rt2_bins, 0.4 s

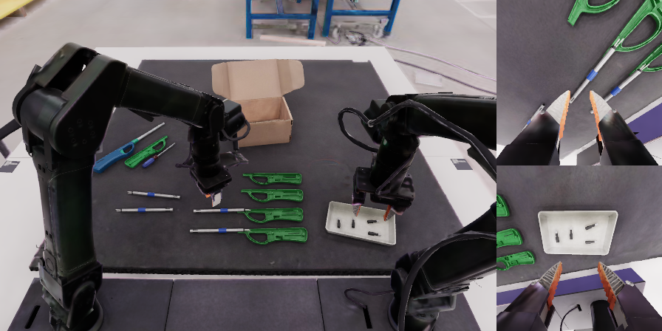R 196 -264 97, -1 0 -100, -24 -97 0, 55. L 280 80 54, 0 -1 -100, -84 -54 0, 30. Camera -220 -7 623, 73 0 -69, 0 -100 -1

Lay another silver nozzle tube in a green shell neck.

0 128 128 128 128 128 128 98 128 145 130 129 128 188 170
